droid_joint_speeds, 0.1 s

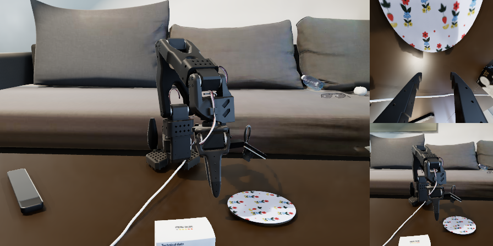R joints -26 -19 45 56 -19, 158 73 38, 15 7 -99, 99 7 15, 34. Camera 594 41 240, -97 -3 -24, -3 100 0

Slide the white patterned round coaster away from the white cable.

[-0.15, 0.45, -0.41, 0.22, -0.36, 0.71]
